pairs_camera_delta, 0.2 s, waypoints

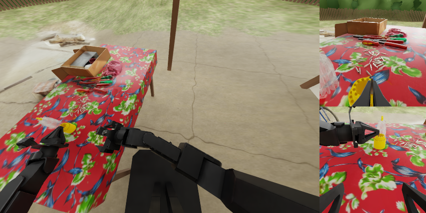R -266 138 417, -96 4 29, 11 -86 50, 83. L -508 113 455, -16 -81 56, 99 -14 8, 3. Base. Camera 521, 0 -51 -86

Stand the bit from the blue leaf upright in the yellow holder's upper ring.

R: position x=+0 y=+0 z=+0 rotation rx=+0.2 ry=+0.2 rz=+0.5 grip=+1 | L: position x=+0 y=+1 z=+3 rotation rx=-0.5 ry=+0.0 rz=+0.2 grip=-3 | base forward=+0 left=+0 turn_left=-0.1
